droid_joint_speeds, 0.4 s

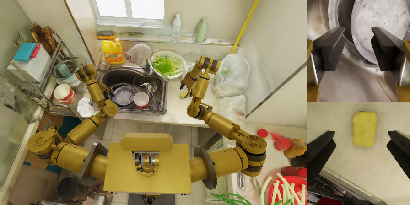R joints -35 107 124 -83 -37 119 45, 527 -225 254, 8 11 -99, -87 -48 -12, 64. L joints 10 112 -143 -75 51 115 -9, 535 333 170, 18 -26 -95, 47 -83 31, 33. Camera -154 -27 1359, 47 2 -88, 3 -100 -1

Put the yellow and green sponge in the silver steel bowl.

[-0.15, -0.08, -0.12, -0.01, 0.22, -0.02, 0.11, 0.30, 0.20, -0.02, -0.05, 0.19, -0.16, -0.27, -0.15, 0.72]
